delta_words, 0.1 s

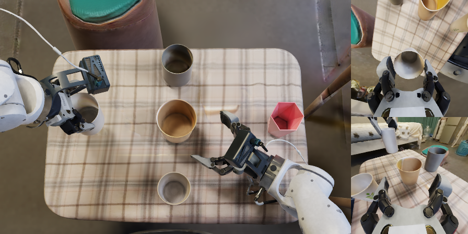R 63 950 226, -84 9 54, 54 0 84, 107. L -187 892 263, 40 90 18, 38 1 -92, 77. Camera 1042, 0 96 27, 100 0 0

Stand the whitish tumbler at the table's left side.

R right 2 up 3 near 3 tipaway 0 open 1 L left 34 down 28 near 4 tipnear 1 ccw 6 close 3
